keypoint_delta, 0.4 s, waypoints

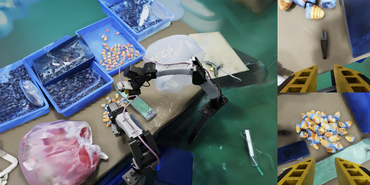R -62 1038 627, -50 85 -16, -30 0 95, 33. L -87 1104 416, 0 100 1, 97 0 26, 26. Camera 1188, 0 85 53, 100 0 0

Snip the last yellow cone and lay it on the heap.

R500500500499501504502501496 L505488493496500497505500500
